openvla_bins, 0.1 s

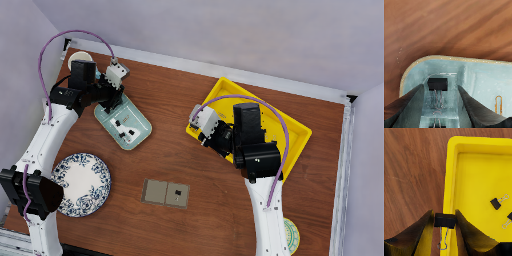R 54 32 711, -57 -16 80, 49 -85 19, 19. L -271 -109 884, 39 -21 89, 74 66 -17, 30. Camera 882, 0 -21 -98

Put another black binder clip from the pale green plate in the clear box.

117 139 118 128 134 128 0 128 128 128 128 128 128 88
